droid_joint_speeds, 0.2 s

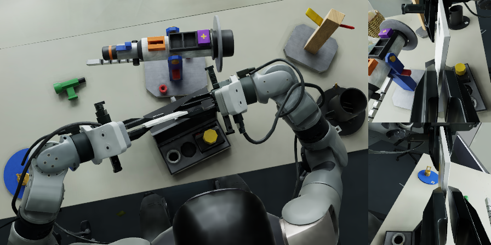R joints -42 -36 8 -22 36 31 68, 235 15 235, -8 99 -14, 95 12 27, 4. L joints -25 67 16 -35 -53 42 -61, 227 72 240, 22 -91 -35, -95 -12 -27, 4. Camera 77 42 933, 20 -4 -98, -21 -98 0

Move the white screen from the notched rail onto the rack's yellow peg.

[0.01, 0.00, -0.04, 0.02, 0.03, 0.00, 0.02, 1.00, 0.00, 0.00, 0.00, 0.02, 0.00, 0.02, 0.00, 1.00]
